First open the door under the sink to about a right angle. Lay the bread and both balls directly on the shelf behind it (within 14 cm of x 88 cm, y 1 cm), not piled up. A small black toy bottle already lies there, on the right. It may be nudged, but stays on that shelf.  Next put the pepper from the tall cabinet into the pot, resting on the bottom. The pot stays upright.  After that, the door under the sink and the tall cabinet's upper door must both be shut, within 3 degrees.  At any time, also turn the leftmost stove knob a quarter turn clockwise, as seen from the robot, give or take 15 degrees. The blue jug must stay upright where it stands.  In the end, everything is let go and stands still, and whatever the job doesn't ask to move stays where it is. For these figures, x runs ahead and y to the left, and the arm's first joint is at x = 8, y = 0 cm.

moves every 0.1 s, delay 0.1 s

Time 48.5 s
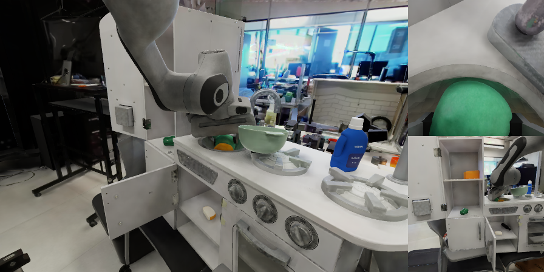C519 R518557407520594529598482490055e451460305

R496476492498496497500
R494468489496493496500
R491462486492486491500
R489459483488479487500
R485461479484472482500
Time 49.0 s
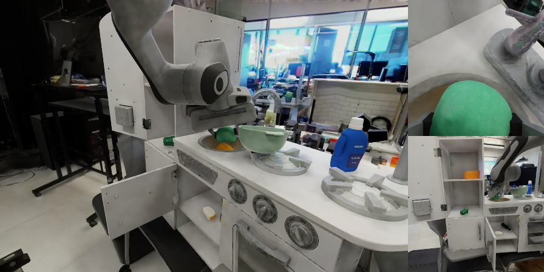C519 R519549408525592529597475498055e449455304

R481464475480468479500
R469472463481478483500
R459478454484488488500
R447486442492507498500
R439491434499522505500
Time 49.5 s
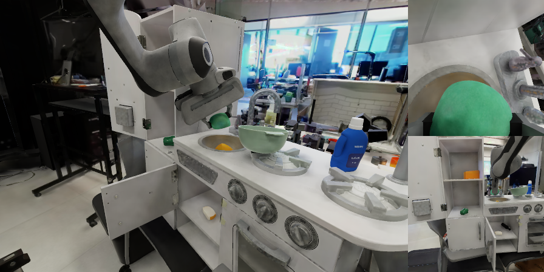C519 R511538403539589521585456528055e440443302

R438498430505534511500
R439503429508540513500
R444511431511543514500
R449517434513544515500
R459531440513544513500
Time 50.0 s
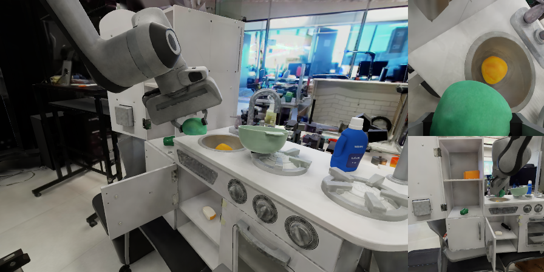C519 R491540385537592512593465486055e428430296

R467541445513542511500
R482555456512537507500
R494565466511532503500
R505569479510526500500
R512571489509521498500
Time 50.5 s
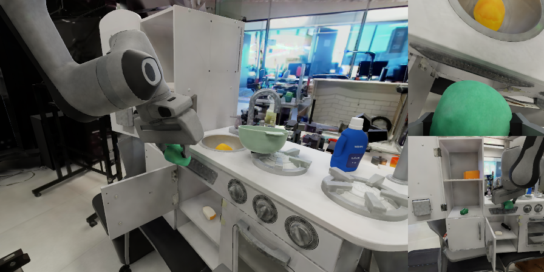C519 R483556370533594511577480440055e423431297

R515566498509517498500
R518561504510514497500
R519556510511514497500
R519554513513514497500
R518556518517516499500
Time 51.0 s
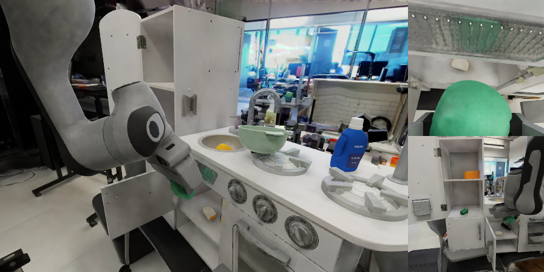C519 R487580370538591517561489422055e423450312

R517558521521519500500
R515559524525521501500
R513560526527522503500
R513556527527522504500
R514552528527522505500
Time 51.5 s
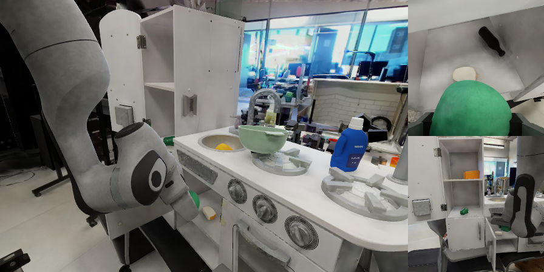C519 R490596377542585532543513411055e424470320

R517542527524519504500
R519535526520516503500
R523525522514510500500
R525517519509505497500
R526511515505501494500
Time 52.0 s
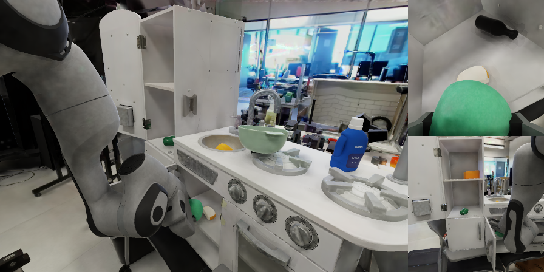C519 R493609387546577544526536410055e427490322

R527507513503498492500
R528506511502497491500
R527506509501496489500
R526506509501495489500
R524506509500494488500
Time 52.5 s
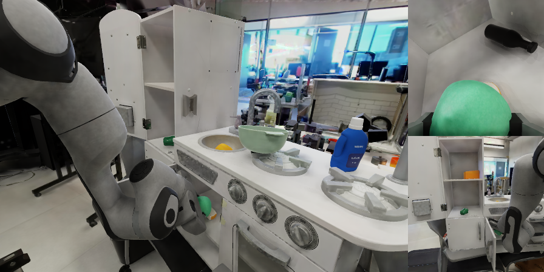C519 R500610392550571549532537413055e428499321

R523506509500494488500
R524506509500494487500
R522506508500495488500
R520506507500495489500
R518506505500496491500
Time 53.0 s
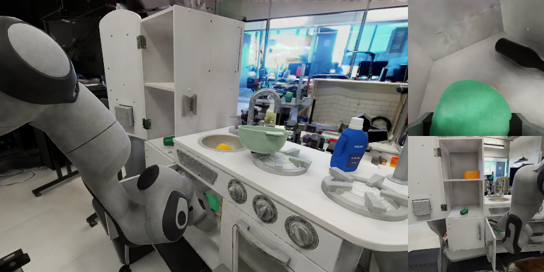C519 R507610396555565553542533416055e428508319

R517505504500497492500
R514504501499498494500
R511503499499500496500
R508503495499501497500
R506503493499501497500
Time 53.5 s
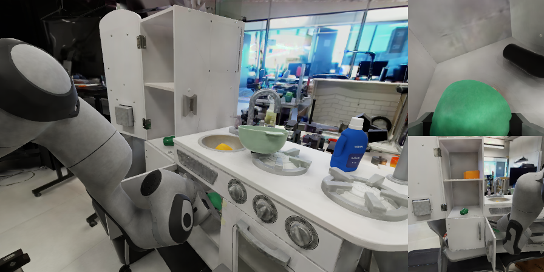C519 R509611399556561556548532418055e429515317

R505503491498501497500
R504503490499501498500
R505502489499501498500
R507501489499502498500
R507501489498502498524
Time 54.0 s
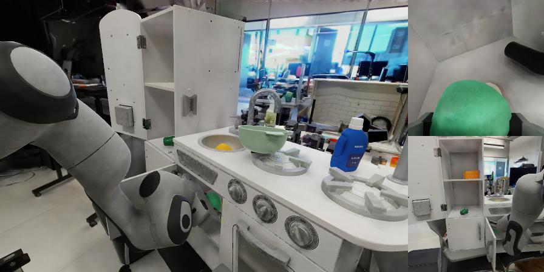C519 R508612399556560557548532418055e428515317

R507501489498502498524
R507501490498502498514
R507501490498502498500
R506501491
R504501493
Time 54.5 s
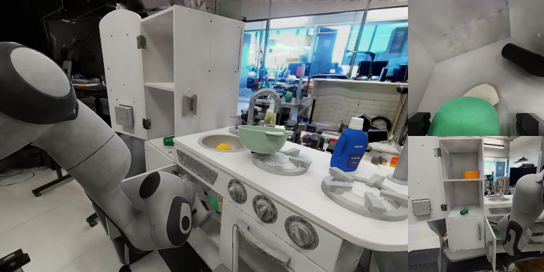C519 R509612398557560556548530418078e428515317

R502500496
hold
hold
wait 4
R496494497
R493490493499502500500
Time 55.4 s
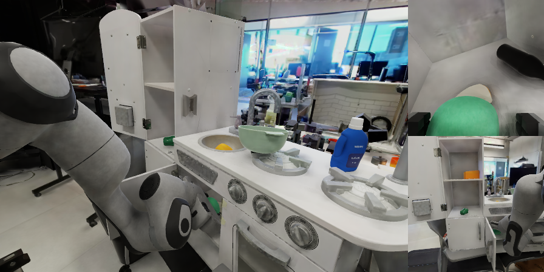C519 R510612396558560555548529417078e427514317

R489486490498503500500
R486483488497503501500
R483485482495504502500
R482487475495505503500
R480491468493507504500
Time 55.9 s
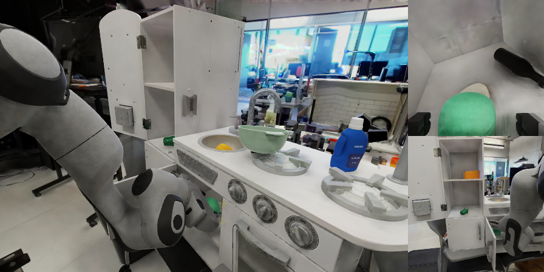C519 R507608393560561552546527416078e423509320

R478494463492508505500
R473493453488510507500
R468491445484511509500
R465480442479511512500
R462468442475509514500
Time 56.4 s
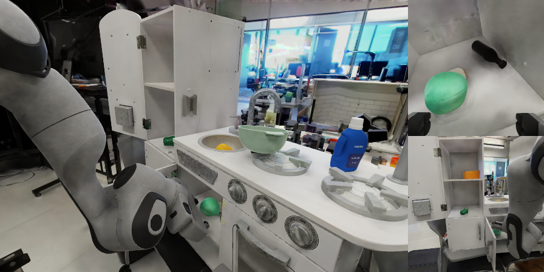C519 R498607377561571536535517408078e415492323

R464446455473502517500
R465429466471496519500
R472412481471489521500
R478401492472483521500
R488397502474476519500
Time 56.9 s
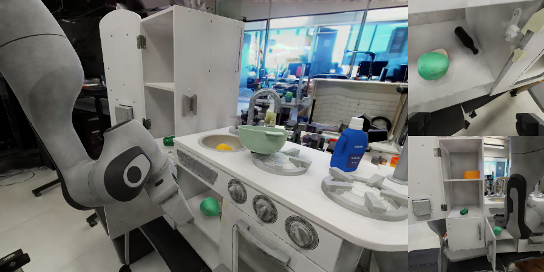C519 R489589367548587512537493407078e412464319

R496396508477472517500
R504408511480469514500
R510420514483467510500
R519435520486466507500
R527446525488465505500
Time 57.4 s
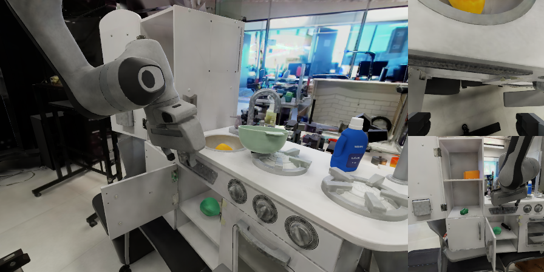C519 R486555370528596500570480431078e419433301

R535459529490467505500
R540468532492470504500
R544478534494475505500
R546485536495479506500
R548494539496483507500
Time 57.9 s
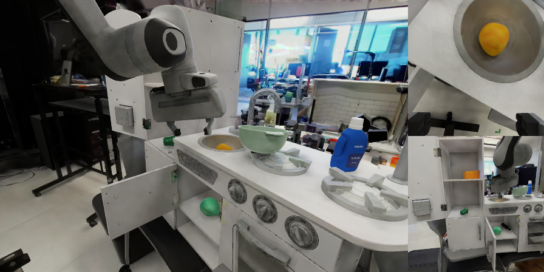C519 R494540381519598501594482470078e428432297

R549501541497486508500
R547506540498490508500
R545509538499492508500
R542511534499494507500
R540511532499495507500
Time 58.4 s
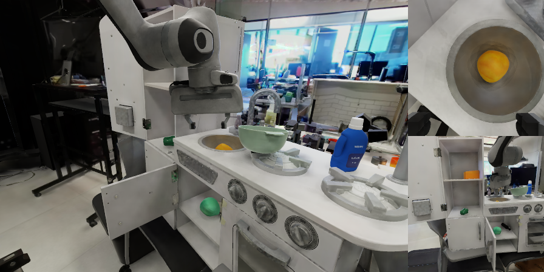C519 R504540391509600500598491484078e437441301

R539513529500496507500
R538515527500497506500
R535517522500498505500
R531519517500499503500
R525514512
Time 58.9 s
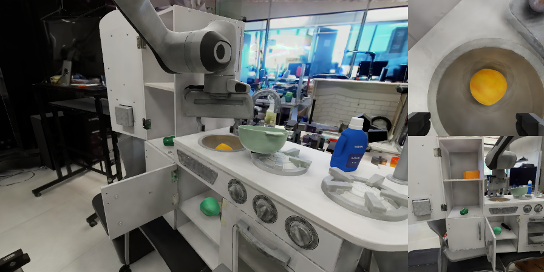C519 R511545399501600499600499491078e445454306

R521507508
R518501505
R517497502
R517495500
R517496499
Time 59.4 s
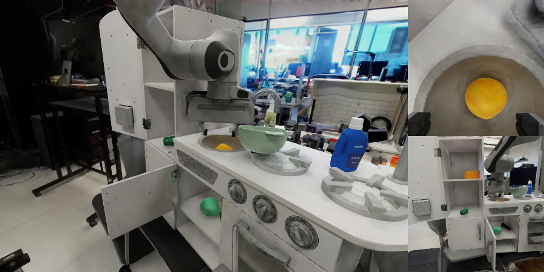C519 R513549401500600499600500492078e447461308

R516496500
R512496502
R506496504
R501496504
R499497503
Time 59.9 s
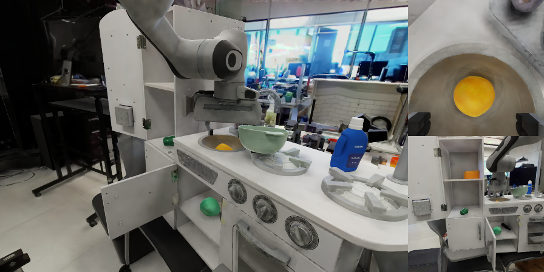C519 R517549401499600500599501490078e449464308

R498499501
hold
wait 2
R500510499
R500520500499501500500
R501529500
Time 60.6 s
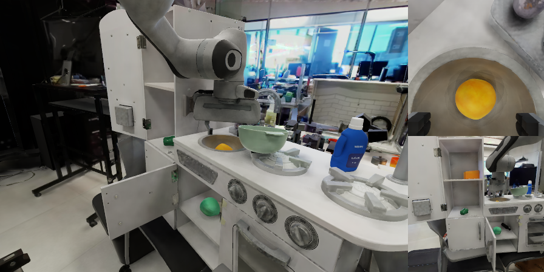C519 R516550401499600500600501490078e450465308

R502533501
R503531503
R504527504502502498500
R504520505502502497500
R504515505502502498500
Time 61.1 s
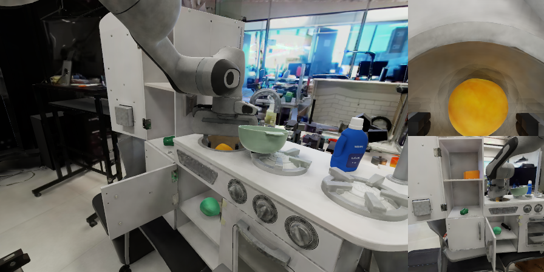C519 R516560400498600498600502490078e450470309

R504508504502502498500
R504503505502502498500
R504501504502502498500
R503500504502502498500
R503500504502502498495
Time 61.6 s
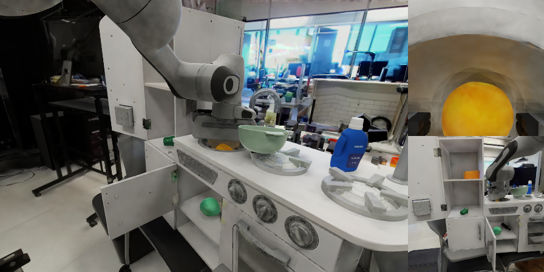C519 R516563401498600498600501491078e451473310

R503500503502502498495
R502501502501502498493
R501501501501501499493
R501501500500501499493
R500501500500500500493
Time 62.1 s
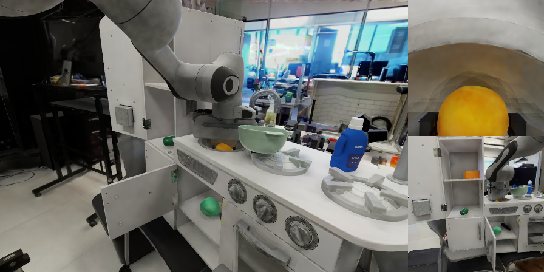C519 R517563402500600500599500489061e451473310

R500501499500500500493
R500501499500500500493
R500500499500500500493
R500500499500500500495
R500500499500500500495
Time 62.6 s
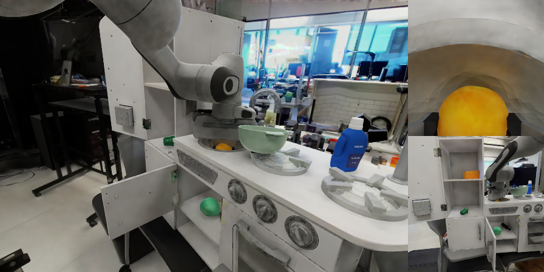C519 R517563402500600500599500489053e451473310

R500500499500500500507
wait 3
R500493499
R500486499500499500500
R500479499500497499500
R500471499501495498500
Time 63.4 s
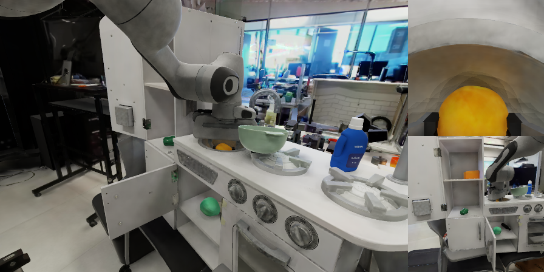C519 R517563402501600500599499489053e450472310

R498465498502492497500
R496463497502489496500
R492462494503484494500
R489463492504481493500
R482463487506478490500
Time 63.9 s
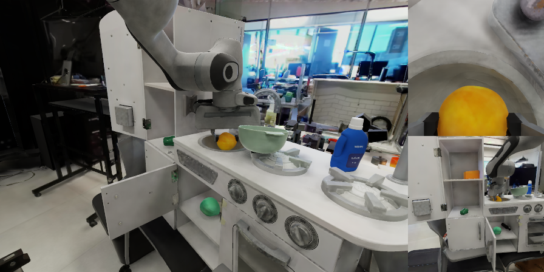C519 R519553404508600505600492499053e449464308

R475463481507476488500
R462465469507484491500
R450467458507493495500
R444472449505507501500
R442476445504517506500
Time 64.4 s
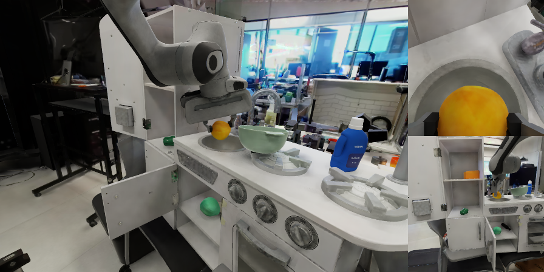C519 R512543401519596520596478515053e443447302

R443482443504528510500
R445487444504534512500
R448495445505539513500
R451502447505542513500
R457515451506543511500
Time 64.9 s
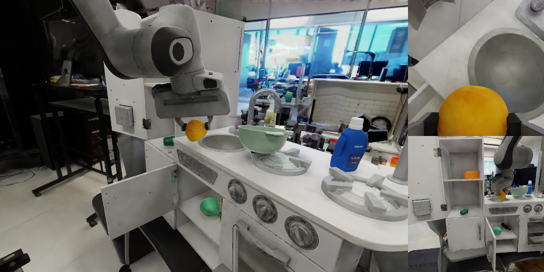C519 R493541386515597519597489479053e433431294

R462525454506543508500
R474541461506538503500
R484553468505533499500
R497561478505526494500
R508567488505522491500
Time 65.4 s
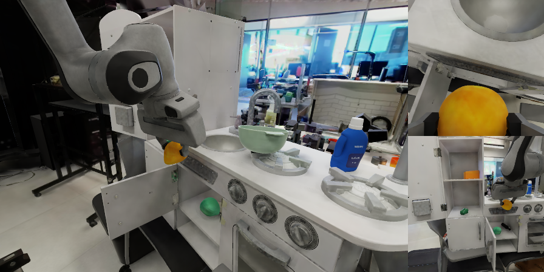C519 R481554372519596519578497437053e426429295

R517566496505517489500
R522564501505514487500
R527560507505513487500
R530557512506512486500
R534555516509513486500
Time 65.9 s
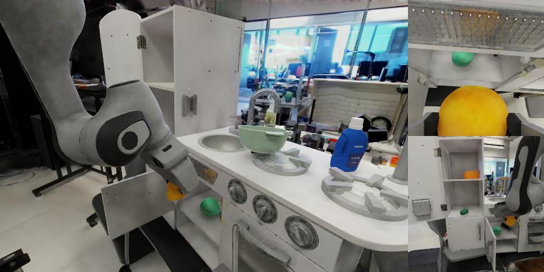C519 R484577367534592520564493423053e423446310

R536554518512514485500
R538550519515516485500
R538546520518517486500
R537539521520518487500
R536533521522519488500
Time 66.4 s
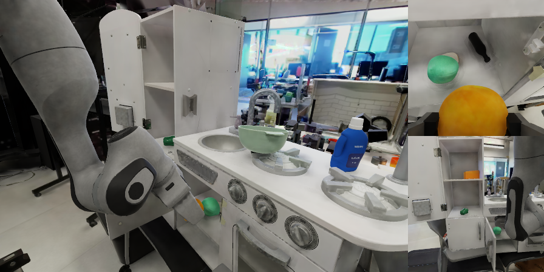C519 R494595370552582526548498412053e419472321

R533526521521518490500
R530521521520516492500
R527517520519514493500
R525514519518513494500
R524512518516511495500
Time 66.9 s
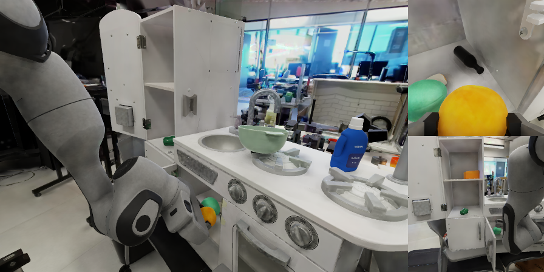C519 R504604373565569531528516405053e417493324

R522512518515510495500
R520512517512508496500e491547492
R517512516510506497500
R513512515507504498500
R512512514505504499500
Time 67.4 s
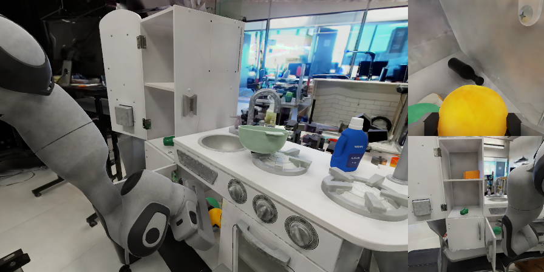C519 R511608376571561534519529406053e417506322

R508508512503503499500
R505505511
R502503510
R501502508
R501501507501502501526
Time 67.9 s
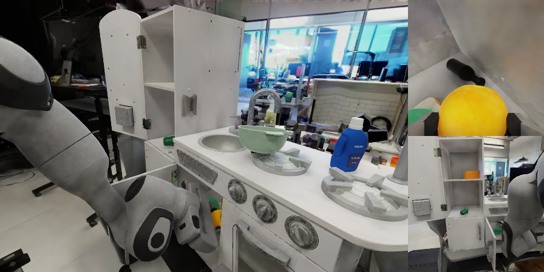C519 R513611378573559535519531407053e416513320

R502500506501502501526
R501500506500501501514
R501500504
hold
hold
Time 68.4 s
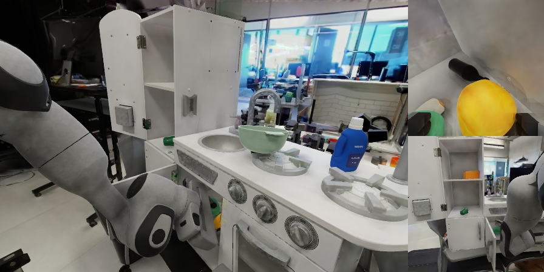C519 R514610380573560534517532407077e416514320

R500501498
hold
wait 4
R496495498
R492491496
R487486494
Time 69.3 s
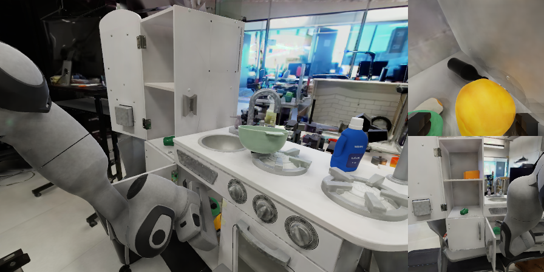C519 R513611379573560534517532407077e415513320

R483483491
R477484488497499501500
R473485486494497502500
R465490481488492503500
R459493477482488503500
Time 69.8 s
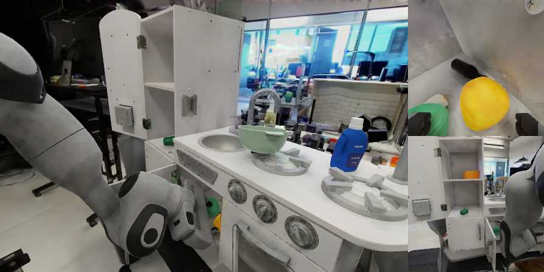C519 R508608377572560534519530407077e412507322

R455485472480488505500
R453476469480489506500
R454457471485494508500
R455443473489499510500
R455431480494502511495
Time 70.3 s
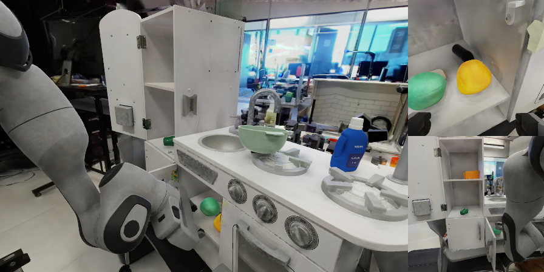C519 R497602369567568529526515405077e407490324

R454426486496504513495
R450427500498503515500
R447429512499502515500
R446439529499498515496e474426473
R445449542498494514500
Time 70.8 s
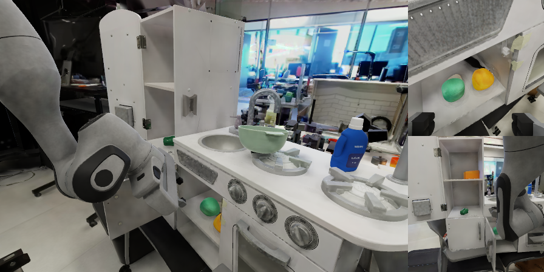C519 R485580373560575527519519404070e400466321

R449463550498492512500
R455473554498491510500
R463480560498491508500
R469483565498491507500
R475483570498492506500
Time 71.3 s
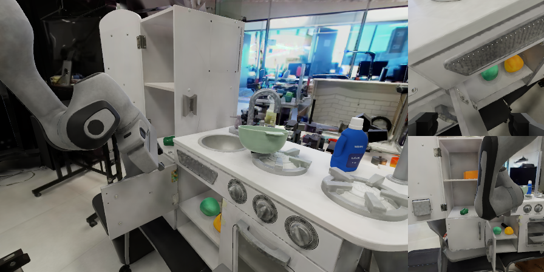C519 R467566393547583531524521405064e393454315

R479482574498493504500
R486482577498495502500
R491483578498496500500
R497488572498498499500
R503492566498499498500
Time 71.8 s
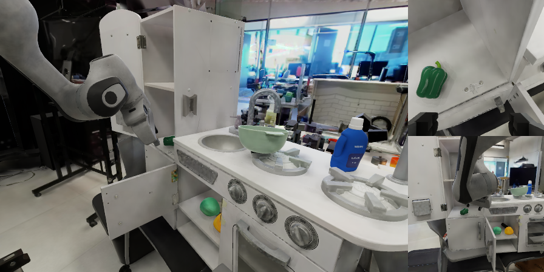C519 R458558419538587532528522407064e392458317

R509499556498500497500
R514503548498500497500
R517509537499500497500
R517512529499500497500
R515510520
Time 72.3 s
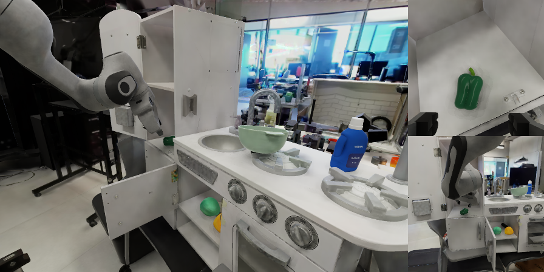C519 R459556435539587530527520406064e396470321

R511506514
R509502509
R507498507
R507497505
R507496504
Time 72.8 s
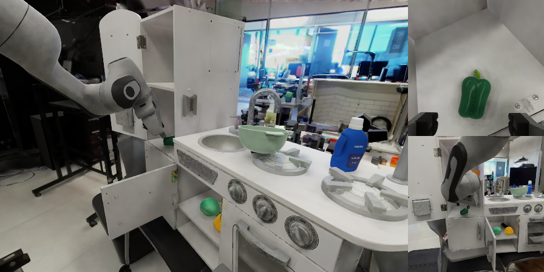C519 R460559439540587530527520406064e399476323

R507497502
R505499501
R502501501
R499502500
R497502500
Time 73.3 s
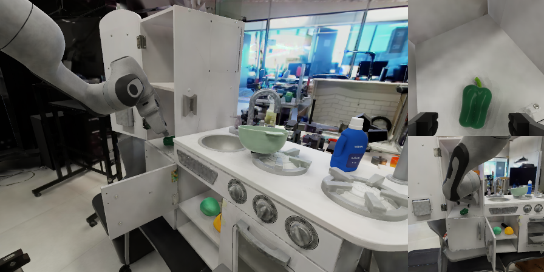C519 R462558440541586529528519406064e400476323

R497501500
hold
hold
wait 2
R503507501501503501500
R505515502501506502500
